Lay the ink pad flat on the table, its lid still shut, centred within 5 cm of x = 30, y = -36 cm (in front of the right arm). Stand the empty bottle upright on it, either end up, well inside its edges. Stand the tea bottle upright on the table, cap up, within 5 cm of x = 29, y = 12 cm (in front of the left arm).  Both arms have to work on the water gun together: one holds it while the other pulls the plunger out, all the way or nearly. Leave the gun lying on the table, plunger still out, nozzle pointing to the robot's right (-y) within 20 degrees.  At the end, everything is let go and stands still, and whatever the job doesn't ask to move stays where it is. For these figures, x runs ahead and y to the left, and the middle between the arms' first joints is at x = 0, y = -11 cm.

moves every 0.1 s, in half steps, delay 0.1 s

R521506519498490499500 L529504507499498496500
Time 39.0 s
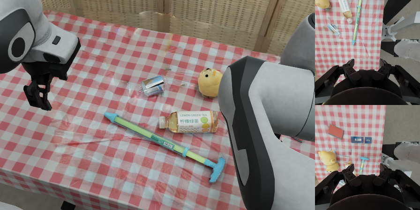C556 R559659337498600502475501403085e532574221 L439658366501600501475501403085e409574251

R541512539496480499500 L557510514498496492500
R549516547496482499500 L569512520498496492500
R549520546496482499500 L565518521499494494500
R543520539497478497500 L562520517500494492500
R548526544495478497500 L570524517500496490500
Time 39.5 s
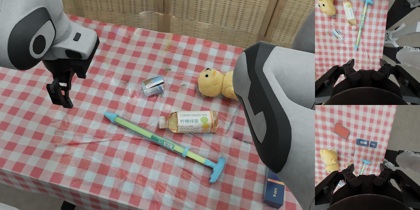C556 R568663345499600499491499400085e536569234 L452661369507600500479501402085e411571258

R535520534496486499500 L551518514499496494500
R533520533496484499500 L547518515499496494500
R535524534498478499500 L555522515500496492500
R548536544495478497500 L570532517500494490500
R535530532496486499500 L549526513499496494500
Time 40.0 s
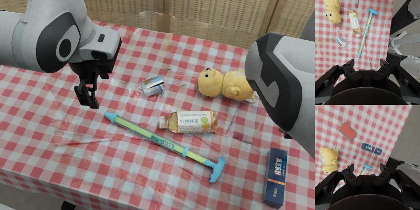C556 R578669354501600496509496400085e541567249 L466667372514599500483502401085e413568267

R531522531498486499500 L545520514499496494500
R533524533498480499500 L551522514498496492500
R548540542495478497500 L568536518500496490500
R535534532496486499500 L549530514499496494500
R531526531498484499500 L545524514499496494500
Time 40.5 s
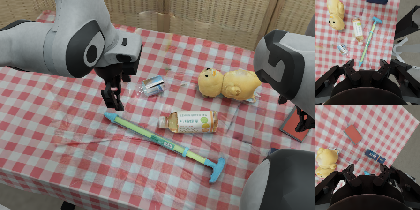C556 R587678363503600492524492403085e545567265 L479674376520598499487502401085e418566278

R533526531498480499500 L551524514498496492500
R546542542495478497500 L568538518500494490500
R534536531495486497500 L547534513500496494500
R530528528496486499500 L542526512500496494500
R534528529496480499500 L550526512498496492500
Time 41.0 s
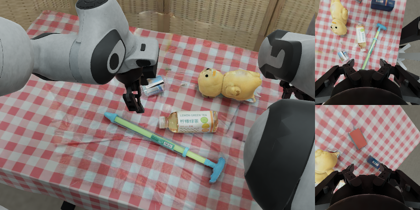C556 R595686371506599490539489409085e549570279 L491681379526597500491502400085e423566289

R545546540495476497500 L566542516498496490500
R534538531498484499500 L549536513499496494500
R527532526498486499500 L541528514500496494500
R532530527496482499500 L547530513500496492500
R543550539495478497500 L564546515500496490500
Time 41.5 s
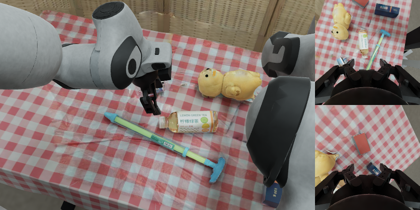C556 R603694378509599489554486417085e552574290 L503689382532595500495502400085e429568299

R530542530498484499500 L546540511498496492500
R525536525498484499500 L538532511498496492500
R527536524496480499500 L544534512500496492500
R535554532495480497500 L555550513500496492500
R527546526498486499500 L544542512500496494500
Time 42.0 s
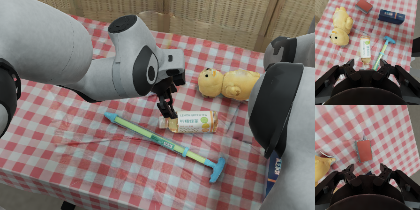C556 R611705385513598487567482428085e556581301 L515699385538592500499501400085e436572309

R517530516498490499500 L527528510499498494500
R511522510498490500500 L520524505
R511534510498492499500 L521532503499498496500
R511534510500494498500 L520530505
R508520508500494498500 L516518504
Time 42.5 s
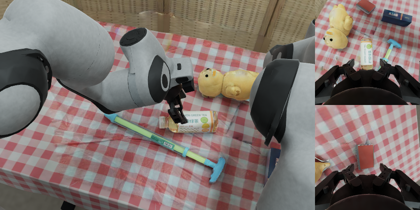C556 R614714388515598487573480435085e559588308 L521707386541591501502500400085e442577318

R507512504 L511514503499500496500
R507514504498496500500 L511514503
R507518504 L511516501
R506516507500496500500 L511514501
R506514507500496500500 L513512503501498498500
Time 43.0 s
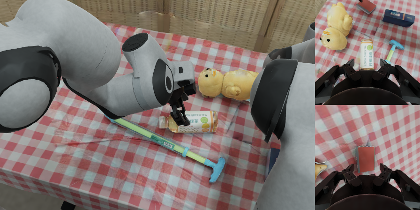C556 R616718390516598487575479437085e560590310 L524711387543590500502500400085e444579321

R505510503 L509510502
R502506501 L504506501
hold
hold
hold
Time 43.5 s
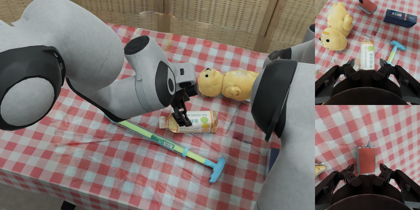C556 R616719390516598487576480438085e561591311 L525712387544590502503500400085e445581323

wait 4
R502520500 L508522500
R501540498 L515544500
R502550500500498500500 L517560502
R500542502 L517556502
R501524504 L513538503
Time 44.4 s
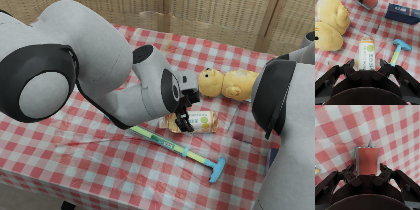C556 R616727389516598487577479439085e562594314 L527721387544590501503500400085e448585328

R500518502 L509530502
R505514497 L505516503500502500460
R510510491 L500506502500502500460
R512504491505500505500 L500498502500500500460
R507506494509500510500 L498500500500500500460
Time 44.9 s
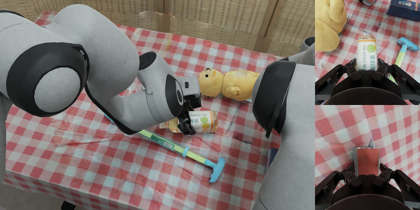C556 R618730389516598487577480439085e564597315 L529727387544590501502500400068e450589332

R501508498515500517500 L500500498500500500460
R498510499516500521500 L498500499500500500460
R498508499515500519500 L498500499500500500460
R498506499510498514500 L500500498500500500460
R494502501506498507460
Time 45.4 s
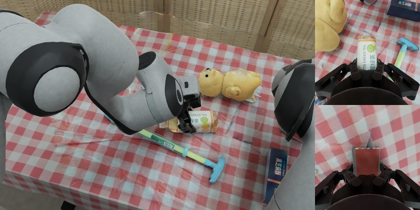C556 R619733388502600498578497438085e571596311 L529726387544590500502500400056e450589332

R494502501503500503460
R498500499500500500460
R498502499500500500460
R498502499500500500460 L495478497
R498502499500500500460 L491456496
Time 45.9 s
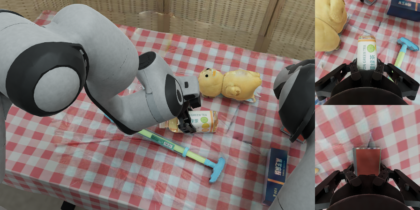C556 R618733389500600500579500438080e572596310 L529726387544590500502500400056e450588331

R497488495 L482430494
R494476493 L476424494
R494468493 L475440492
R495476495 L484464494
R492480492 L496482501
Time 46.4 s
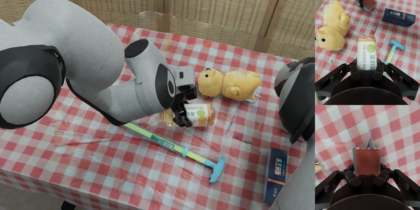C556 R618728388500600500579500438080e571593308 L524713385544590500502500400056e445580323

R491478490 L500492502
R491470490 L501494504
R492474492 L501494504
R492484494 L501494504
R494488493 L501494504
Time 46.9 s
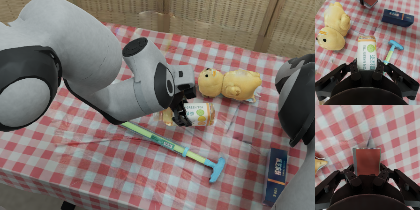C556 R616723386500600500579500438080e569589305 L524712385544590500502499400056e444579321

R494484493 L501494504
R494484493 L500494502
R494484493
R497490497
R499494496
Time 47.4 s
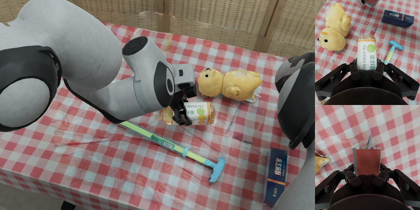C556 R615720385500600500579500438080e567587303 L524711385544590500502500400056e444579321

R500498498
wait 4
R483480482 L480490493501500514490
R466464465 L459480486502502526490
R462458462 L456474482501502527490
R459466461 L461480483500500523490
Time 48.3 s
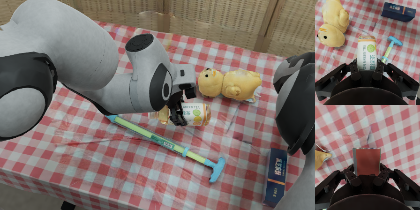C556 R611715381500600500579500438080e564583299 L519709383534594501501501400056e443577316

R459478459 L458490488502500524490
R452478450 L455490485502502526490
R467480469 L472486488500502516490
R469486469 L471490491500500516490
R464492462 L464494488501500520490
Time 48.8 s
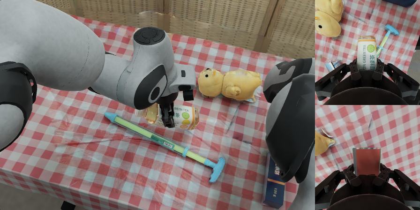C556 R601709371500600500579500438080e557575288 L510705380516599501500501400056e440573309

R448488447500498500490 L454490483502502526490
R463488466 L473488490502502516490
R467494469 L471492493502500516490
R464502464 L466496488501502520490
R448500447 L452492483501502527490
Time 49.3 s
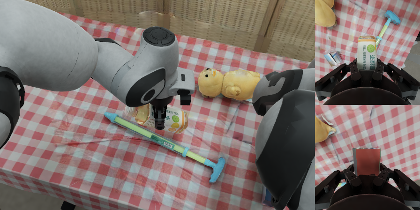C556 R591707361500600499579500439080e552571280 L501704376498600502499502400056e437571306

R463494466 L473488490502502516490
R467500469 L473494490502502516490
R462506464502498500490 L466496486501502520490
R446510448 L454494481501502527490
R463502466 L473492490501502514490
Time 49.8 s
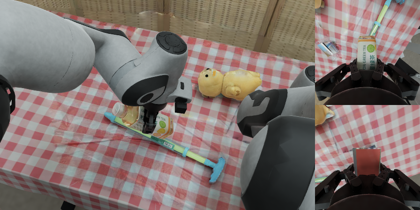C556 R580708350500600499580500440080e546568271 L491702372479598503497502400056e436570304

R470508470 L473494490501502514490
R465516468 L464498486501502520490
R446524450 L452494481501502527490
R463512468 L477494489500502515490
R473518476 L475496490500502515490
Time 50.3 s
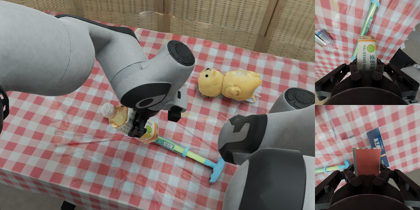C556 R570711339500600500580500440080e542566264 L482700369463593504496503400056e435570302

R470532472 L464498486501502520490
R454546458500498500490 L452498481501502529490
R468530473 L476498487500502516490
R480532486 L470500487501502518490
R482548486 L455500485501502527490
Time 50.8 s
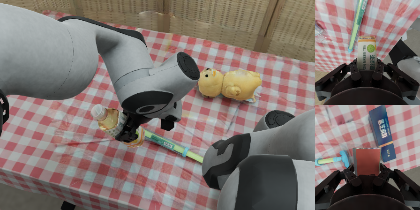C556 R562718332501600500580499440080e541567265 L473699366448585505495502400056e436570302

R479552483 L454502483501502527490
R487542491 L458506482501502527490
R498530500 L445504479500504533490
R498522500 L456504482500502525490
R500520500 L467512484501502522490
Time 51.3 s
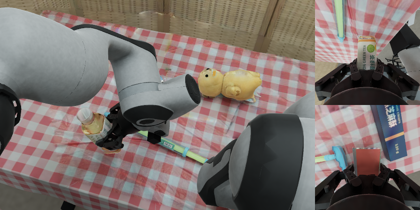C556 R559729328500600500580500440080e545569276 L459700361428569506493502400056e439571303

R501512506 L451510484499504529490
R501510504 L454512483499502527490
R499510502 L473524484501502518490
R501506504 L475516490499502521490
R500506502 L463520485499502527490
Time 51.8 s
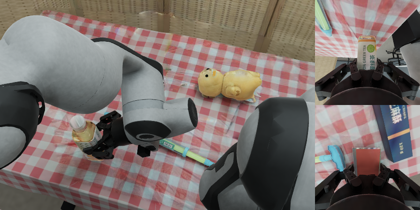C556 R559731328500600500580500440080e548570281 L450702357416554508492502400056e444573307

R500506502 L483520490500502515490
R501504504500500500514 L493514498500502506490
R501502504500500500505 L494510500499500504490
R501502504500500500505 L486518495498500507490
L488520495
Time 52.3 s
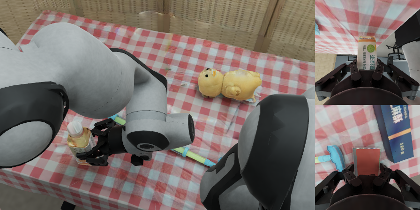C556 R559732328500600500580500440085e548571282 L445707355411545509491501400056e450577310

L495516497
L498512499
L496514499
L498514499
L498512500
